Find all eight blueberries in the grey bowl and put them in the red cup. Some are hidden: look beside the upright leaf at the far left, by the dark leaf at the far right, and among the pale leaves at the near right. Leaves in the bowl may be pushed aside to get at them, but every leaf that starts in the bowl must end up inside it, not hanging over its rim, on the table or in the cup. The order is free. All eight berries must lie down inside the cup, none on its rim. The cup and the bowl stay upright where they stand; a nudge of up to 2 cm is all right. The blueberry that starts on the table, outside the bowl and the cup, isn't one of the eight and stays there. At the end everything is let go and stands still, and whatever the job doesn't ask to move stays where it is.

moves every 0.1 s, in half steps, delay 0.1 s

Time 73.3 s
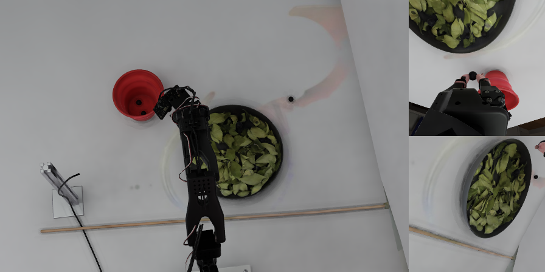C570 R483809375490592537583487555012

R455494518511510519500
R442508522511514525500
R459508514506508516500
R467512511506510516500
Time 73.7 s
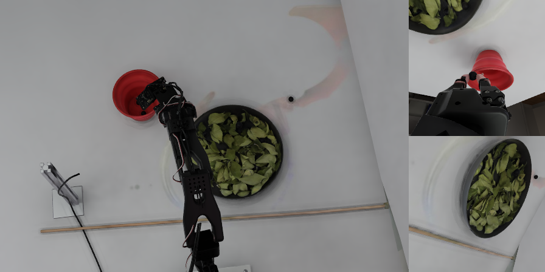C570 R473808379481586546587494548012

R465516515508516522500
R468514506503510516500
R474514504502510514500
R477512510505512517500
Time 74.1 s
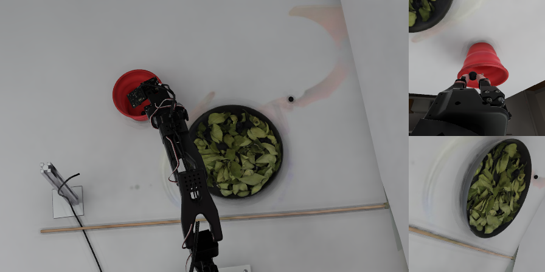C570 R467810381475582552591502541012

R478514506502510514500
R483512505503508513500
R486506502502508511500
R486508499499506508500
